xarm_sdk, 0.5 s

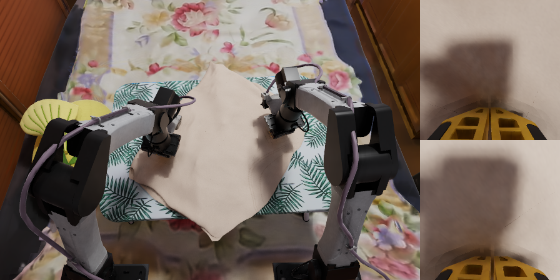R 414 -210 299, 13 4 -99, 36 -93 1, 0. L 352 134 299, 14 -1 -99, -27 -96 -3, 0. Camera -44 4 1065, 49 -1 -87, -1 -100 0
right.set_servo_cartesian([413.9, -210.2, 298.8, 179.4, -7.9, 21.1])
right.set_gripper_position(0)
left.set_servo_cartesian([351.9, 133.9, 298.7, -178.4, -7.8, -15.7])
left.set_gripper_position(0)

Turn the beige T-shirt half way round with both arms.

right.set_servo_cartesian([512.1, -151.5, 280.2, 169.1, -9.8, 59.2])
left.set_servo_cartesian([261.7, 96.7, 284.5, -182.0, -1.5, 21.4])
